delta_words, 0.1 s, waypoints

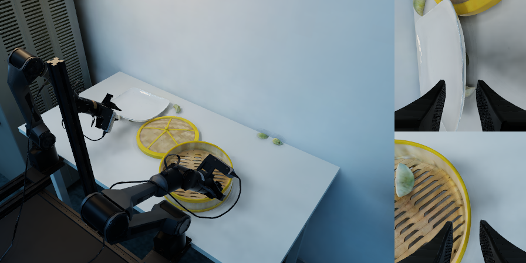R 58 864 775, 47 74 49, 69 4 -72, 29. L -336 905 1215, 52 64 56, -35 76 -55, 34. Camera 978, 0 63 77, 100 0 0

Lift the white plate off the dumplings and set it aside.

R right 1 away 1 tipaway 0 open 1 L right 6 down 9 away 14 tipaway 0 close 1
